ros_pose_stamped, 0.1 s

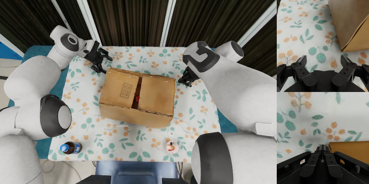R 621 -234 90, 4 37 -93, -99 14 1, 1. L 722 189 49, -15 -69 -71, -98 21 1, 85. Camera 256 -13 839, 36 2 -93, 4 -100 -1
right_pose: {position: {x: 0.6205, y: -0.2343, z: 0.0898}, orientation: {x: -0.644, y: 0.741, z: 0.128, w: 0.138}}
right_gripper: {position: 0.0014}
left_pose: {position: {x: 0.7216, y: 0.1893, z: 0.0490}, orientation: {x: 0.583, y: -0.717, z: 0.238, w: 0.298}}
left_gripper: {position: 0.0849}

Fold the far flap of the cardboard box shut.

right_pose: {position: {x: 0.6130, y: -0.2219, z: 0.0704}, orientation: {x: -0.645, y: 0.740, z: 0.125, w: 0.141}}
right_gripper: {position: 0.0002}
left_pose: {position: {x: 0.7174, y: 0.1911, z: 0.0502}, orientation: {x: 0.584, y: -0.716, z: 0.240, w: 0.298}}
